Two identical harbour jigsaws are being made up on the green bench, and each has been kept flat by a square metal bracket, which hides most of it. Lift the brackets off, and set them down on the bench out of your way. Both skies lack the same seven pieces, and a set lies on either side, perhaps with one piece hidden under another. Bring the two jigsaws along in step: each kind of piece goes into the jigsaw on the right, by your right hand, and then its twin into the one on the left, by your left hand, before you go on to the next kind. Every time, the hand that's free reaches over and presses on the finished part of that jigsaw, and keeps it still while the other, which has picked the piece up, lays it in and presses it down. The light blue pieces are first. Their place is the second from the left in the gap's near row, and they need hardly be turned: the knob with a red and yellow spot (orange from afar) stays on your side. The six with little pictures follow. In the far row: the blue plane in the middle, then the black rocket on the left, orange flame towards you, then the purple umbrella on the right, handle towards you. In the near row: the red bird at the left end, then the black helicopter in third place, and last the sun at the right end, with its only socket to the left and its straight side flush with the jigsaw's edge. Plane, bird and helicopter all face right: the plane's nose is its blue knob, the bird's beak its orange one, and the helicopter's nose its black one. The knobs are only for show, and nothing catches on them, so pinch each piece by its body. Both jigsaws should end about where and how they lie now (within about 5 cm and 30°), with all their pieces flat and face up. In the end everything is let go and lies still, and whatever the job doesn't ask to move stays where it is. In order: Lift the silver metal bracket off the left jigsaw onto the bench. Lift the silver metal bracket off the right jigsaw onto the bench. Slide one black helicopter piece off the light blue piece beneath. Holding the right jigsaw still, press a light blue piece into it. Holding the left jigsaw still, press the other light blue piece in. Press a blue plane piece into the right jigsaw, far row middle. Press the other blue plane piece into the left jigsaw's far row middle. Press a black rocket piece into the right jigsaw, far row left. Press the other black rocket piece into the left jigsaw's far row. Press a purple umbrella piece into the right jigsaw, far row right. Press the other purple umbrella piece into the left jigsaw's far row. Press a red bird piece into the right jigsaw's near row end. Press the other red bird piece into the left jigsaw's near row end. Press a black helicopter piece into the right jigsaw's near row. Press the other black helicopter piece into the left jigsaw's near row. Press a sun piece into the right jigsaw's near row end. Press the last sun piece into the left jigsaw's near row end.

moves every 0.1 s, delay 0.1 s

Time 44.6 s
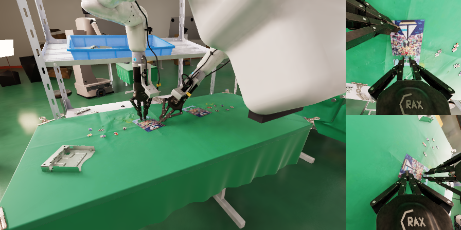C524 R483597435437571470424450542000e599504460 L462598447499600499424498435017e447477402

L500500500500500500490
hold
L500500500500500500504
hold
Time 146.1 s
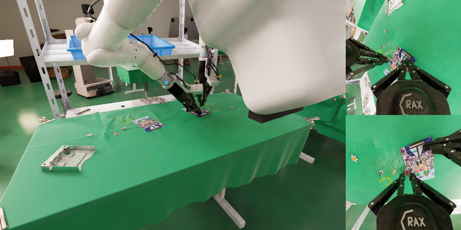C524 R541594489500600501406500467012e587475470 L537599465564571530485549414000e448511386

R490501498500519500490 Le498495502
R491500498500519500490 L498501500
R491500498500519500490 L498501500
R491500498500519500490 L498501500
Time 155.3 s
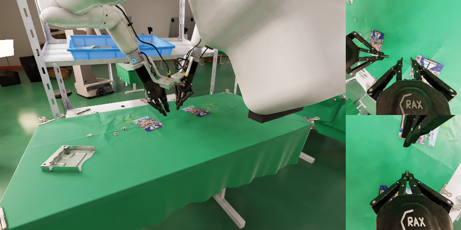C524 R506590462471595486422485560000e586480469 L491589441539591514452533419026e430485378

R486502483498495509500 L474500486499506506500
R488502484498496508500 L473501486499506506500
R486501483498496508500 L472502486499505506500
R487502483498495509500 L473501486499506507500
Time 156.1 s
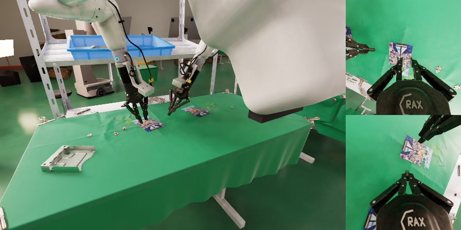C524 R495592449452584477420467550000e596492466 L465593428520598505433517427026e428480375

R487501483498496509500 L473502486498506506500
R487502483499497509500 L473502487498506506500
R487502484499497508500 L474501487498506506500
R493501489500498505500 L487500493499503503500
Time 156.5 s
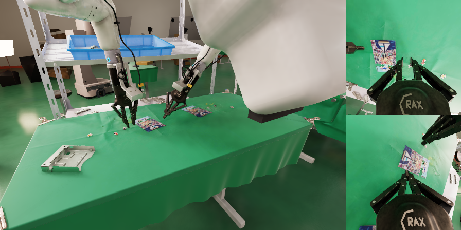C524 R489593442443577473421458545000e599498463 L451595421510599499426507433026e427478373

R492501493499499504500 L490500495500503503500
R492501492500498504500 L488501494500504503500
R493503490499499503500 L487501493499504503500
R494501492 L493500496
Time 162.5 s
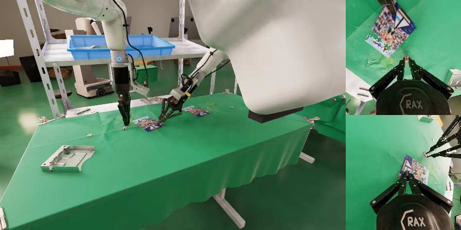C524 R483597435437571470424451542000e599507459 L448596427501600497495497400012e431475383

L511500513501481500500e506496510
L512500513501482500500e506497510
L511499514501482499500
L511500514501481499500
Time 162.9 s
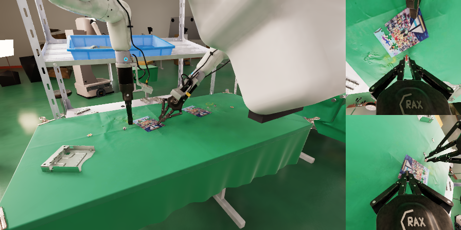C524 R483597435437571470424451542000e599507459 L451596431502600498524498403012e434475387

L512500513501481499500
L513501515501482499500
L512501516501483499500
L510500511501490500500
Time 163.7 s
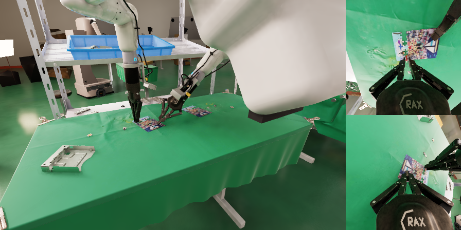C524 R483597435437571470424451543000e599507459 L457598439503600500560499420012e438477393

L510500508501495499500
L507499505501497500500
L505500505
L505501505
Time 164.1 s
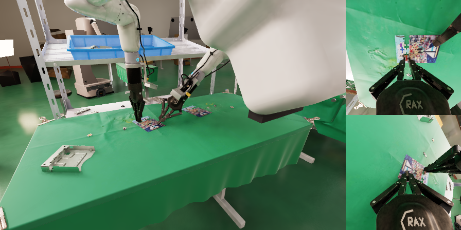C524 R483597435437571470424451543000e599507459 L459598440503600501565499424012e440477395

L504501504
L503501503
L502500502
L502500502
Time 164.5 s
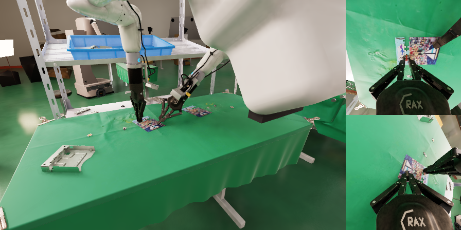C524 R483597435437571470424451543000e599507459 L460599441503600501565499424012e441477396

L502500502
L502500502
hold
hold
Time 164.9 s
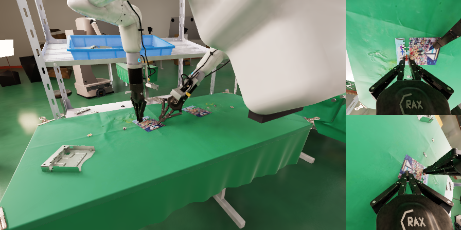C524 R483597435437571470424450543000e599507459 L460599442503600501565499424012e441477396

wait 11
L500499500500500499514
L500499500500500499507
hold
hold
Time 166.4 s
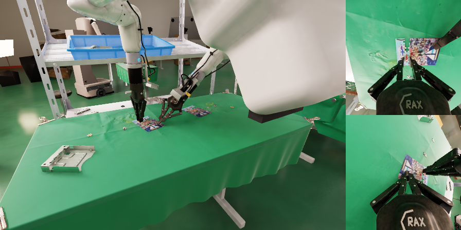C524 R483597435437571470424450543000e599507459 L461599442503600501565499424020e441477396

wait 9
L500499500
L500498500
L506498506500500501481
L512499511500500501481
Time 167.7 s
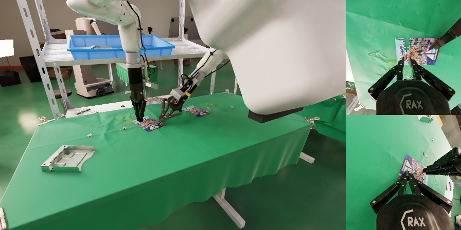C524 R483597435437571470424450543000e599507459 L461598442503600501565498424015e441477396

L513500512500501500490
L510501508
L506503504
L504504501
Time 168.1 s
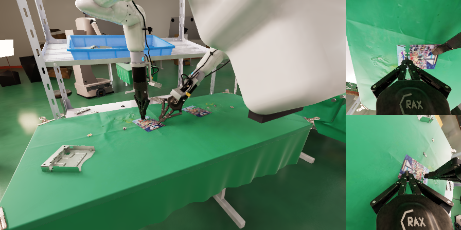C524 R483597435437571470424450543000e599507459 L464598446503600501565499424000e444477399

L500503499
L498501498
L496500497
L494500496
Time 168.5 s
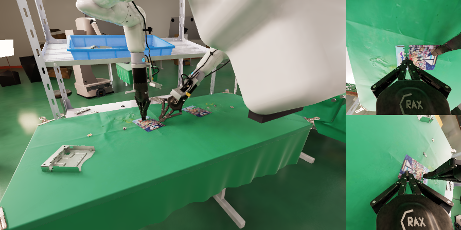C524 R483597435437571470424450543000e599507459 L465599445504600500565498424000e444478399

L493500496
L492500496
L492500497
L494500498
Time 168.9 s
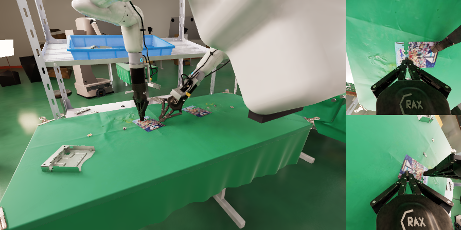C524 R483597435437571470424450543000e599507459 L463599443504600500565498424000e443478398

L497500500
L498500500
L498502500
L498503501
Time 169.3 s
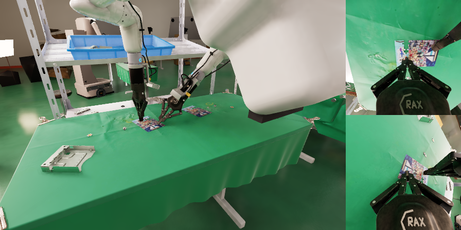C524 R483597435437571470424450543000e599507459 L462599442504600500565498424000e442478397

L498503500
R501502500 L498503500
R501502500 L499502500
R501501500 L499502500
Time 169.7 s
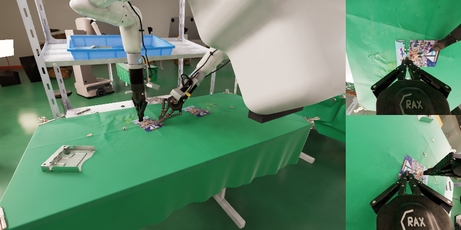C524 R483597435437571470424450543000e599507459 L462599443504600501565498424000e442478397

L499501500
R502500500 L499500500
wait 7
R500493500 L499493500
R500486500 L499485500
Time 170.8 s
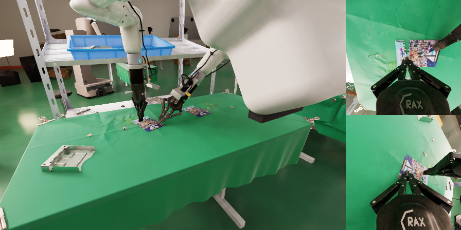C524 R483597435437572470424451543000e600506459 L461599443503600501565498424000e442478397

R507478508500499500500 L509481503501502498500
R515475516500498498500 L520482506502505496500
R518477520500499497500 L523484506502506496500
R517477521501500497500 L522486506503506496500
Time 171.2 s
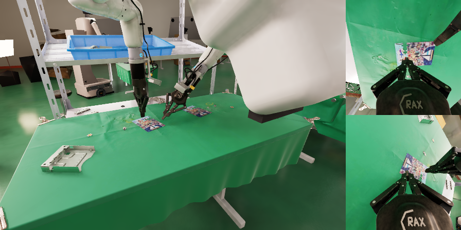C524 R489591438440574469421454541000e602500462 L465593444505600502561498421000e441475397

R520478521501500497500 L523487507503506495500
R515480517501499498500 L520489506502505495500
R517487518503499496526 L522492507503507495500
R521493521504500495526 L527495508505509494500
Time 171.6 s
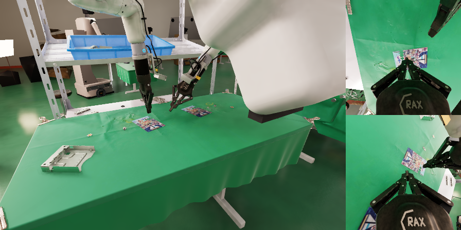C524 R498585446445578470418458539002e605492465 L473589446511599504554498416000e441473396

R524497524505500495520 L531498509506510493500
R525501523505499494505 L529502507505510493500
R524502523506499494500 L529503507505511493500
R523502524506500494500 L531503507506511492500
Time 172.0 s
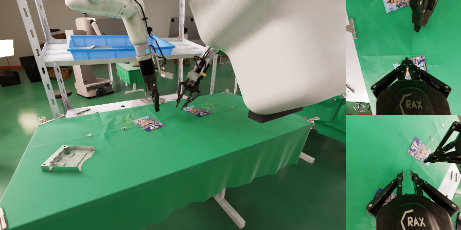C524 R509585455453585475414463536025e607487466 L483589449520598509540501408000e440476394

R525503523506500494500 L531502507506510492500
R524502523506499494500 L529503506506509493500
R524502523505499494500 L530502507507510493500
R523502523504499494500 L530502507507510493500
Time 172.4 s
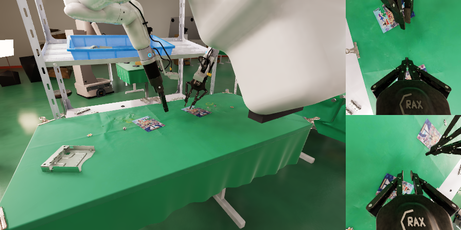C524 R521587464462591482411469533025e608482467 L494591452531594514525506403000e439481392

R524503524504499494500 L529503508507509494500
R524503523504499494500 L530503507508509494500
R523503523504499493500 L529502507508510494500
R523503523504499493500 L528502507508510494500
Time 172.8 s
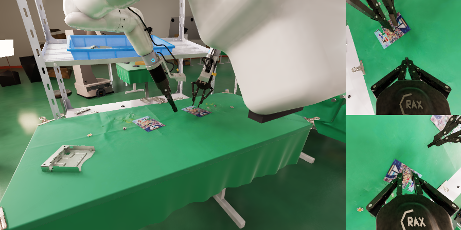C524 R533589474472595487407477530025e608479468 L505592455540590519511516402000e438487390

R522502522504498494500e496500501 L529502508508509494500
R523503522504498494500e497501501 L530502507508508494500
R522504522504499494500 L529502507509508494500e505524493
R522504522504499494500 L530502508509509494500e506525493
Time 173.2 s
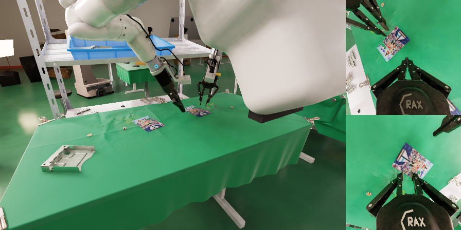C524 R544591483483598492405486527025e606478468 L516593459549584523499528404000e440494388

R522503523504499494500 L528504506509508494500
R522503522504499494500 L529502507508507494500
R510501513502499496500 L519501503505504496500
R508501511502499497500 L517500504504503497500
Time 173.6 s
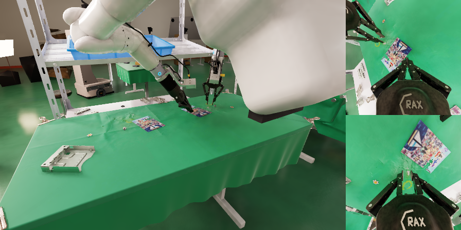C524 R555593492493600497404494526025e605477469 L526595461557578527490539409000e442503386

R508502512502498497500 L518500506505504497500
R511503513502499497500 L518501506505504497500
R504501508 L514500503503502497500
R502501507501499500500 L511500503502501498500
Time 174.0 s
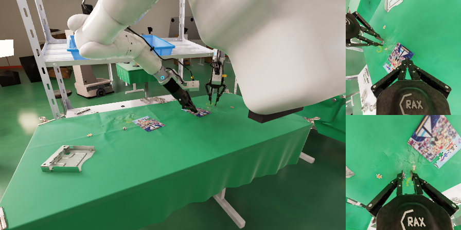C524 R560594496498600499403498525025e603477469 L531596463561574528486545412000e444506386

R502502507 L509500504
R502503506501500500500 L508500504502501499500
R501503505e497496501 L507500503
R500502504500499500500e497496501 L506500502501500498500
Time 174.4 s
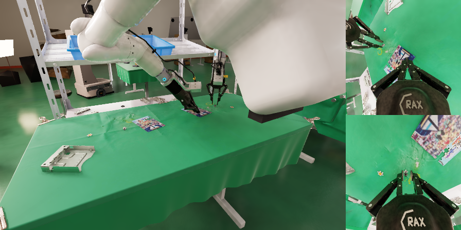C524 R563595499500600500403499524025e603477469 L534597464562573529485547413000e446508386

R499501505 L507500503
R497501504501500500500 L506501503501500499500
R497501502 L506499503
R495501501 L503499502
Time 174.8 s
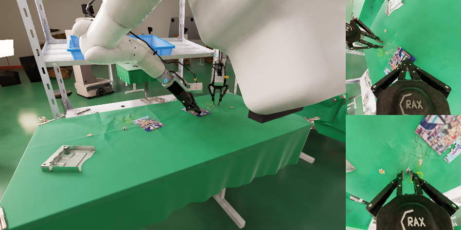C524 R566596500501600501403501525025e603476469 L536598464563572530485549414000e447510386

R494500500
R494500500
R494500500
R494500500
R494500500
R495499499
R496499499
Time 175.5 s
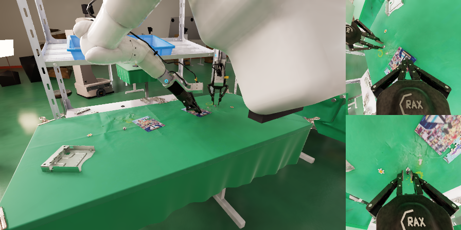C524 R565596501501600502403501524025e603476469 L537598464563572530485549414000e447510386

R497500499
hold
hold
hold
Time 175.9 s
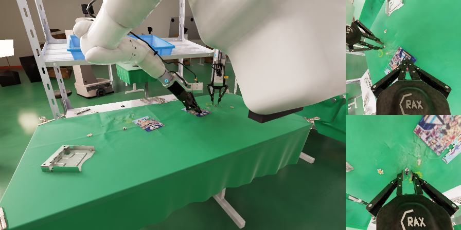C524 R564596501500600501403500524025e602477469 L537598465563572530485549414000e447510386

hold
R500502500
R500505499
R500505499
R501504500
R501503501500500500492
R502503501500500500492
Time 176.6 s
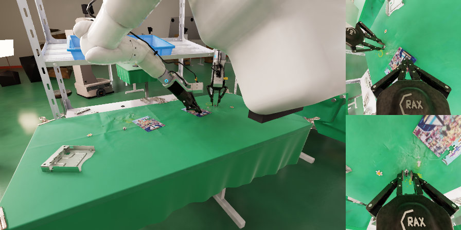C524 R564598500500600501403500524024e602477469 L537598465563572530485549414000e447510386

R501501502500500500487
R500500502500500500491
R500500501500500500494
hold
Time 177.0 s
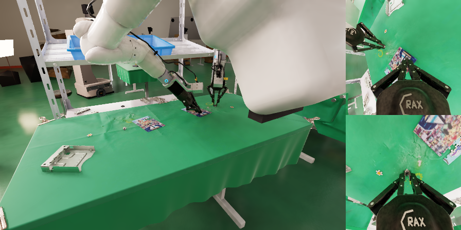C524 R564598500500600501403500524012e602477469 L537598465563572530485549414000e447510386

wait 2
R494492498500502500495 L500501500
R488483497500505500490 L500503500
R479484494500509500490 L500504499
R474491492500513500490 L500503499
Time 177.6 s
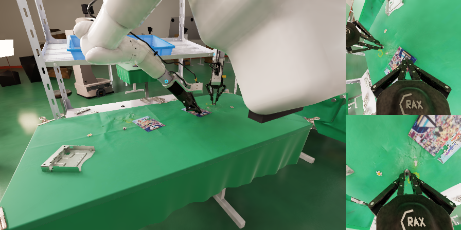C524 R561594499500600501405500530012e600476469 L537598465563572530485549414000e447510386

R470498490500516500490 L500502500
R470501491500517500490 L500502500
R471503491500517499490 L500502500
R471504492500517499490
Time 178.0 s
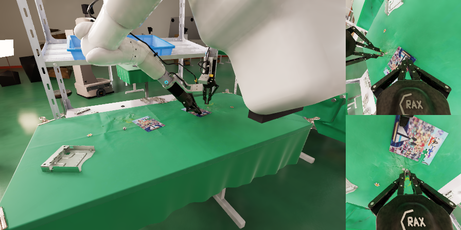C524 R549593495500600501415500553012e592476470 L537599465563572530485549414000e447511386

R472504492500516500490
R477504493500513500490
R482503495500510499490
R485502496501507499490
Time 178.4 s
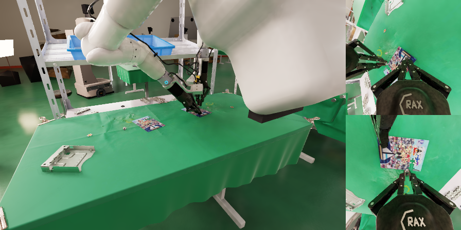C524 R539595492500600500429500570012e582477469 L537599465563572530485549414000e447511386

R489502496501505500490e488497499
R492502498500503500490
R493501499500503500490
R492501499
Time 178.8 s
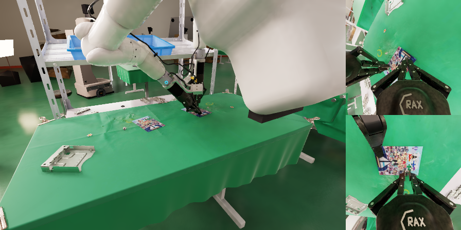C524 R534596490500600500434500575012e578477469 L537599465563572530485549414000e448511386

R493501499500502499490
R496501500
R498502499
R500502499
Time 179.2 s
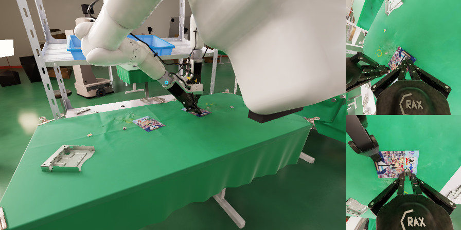C524 R531596490500600500436500577012e574477468 L537599465563572530485549414000e448511386

R500503499
R500502500
hold
R501501501 Le498495502
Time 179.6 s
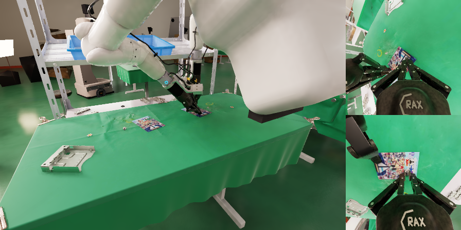C524 R531597489501600500436500577012e573477468 L537599465563572530485549414000e447511386

R502501502 Le498495502
R502501502
hold
hold
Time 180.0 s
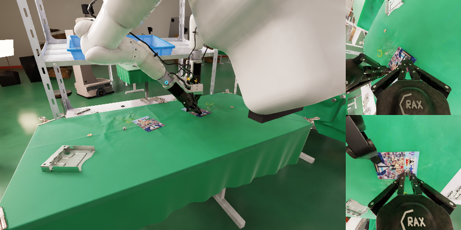C524 R531597490501600500436500577012e573477468 L537599465563572530485549414000e447510386

hold
hold
hold
hold
R500500500500500500514
